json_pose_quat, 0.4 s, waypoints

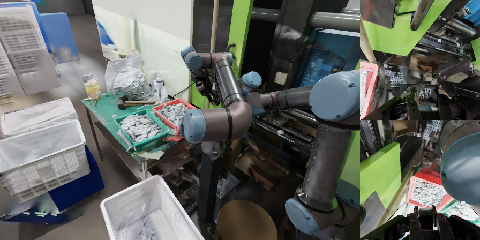R 57 382 282, 6 74 -67, -95 -16 -27, 29. L 54 387 291, 33 -39 -86, 3 -90 43, 38. Camera -730 -274 823, 52 65 -56, 78 -63 0
{"right": {"position": [0.057, 0.382, 0.282], "rotation": [0.346, -0.733, 0.546, 0.214], "gripper": 0.029}, "left": {"position": [0.054, 0.387, 0.291], "rotation": [0.213, 0.963, 0.051, 0.159], "gripper": 0.038}}

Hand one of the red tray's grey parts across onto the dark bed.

{"right": {"rotation": [0.346, -0.732, 0.546, 0.214], "gripper": 0.018}, "left": {"position": [0.047, 0.398, 0.304], "rotation": [0.212, 0.963, 0.051, 0.158], "gripper": 0.037}}
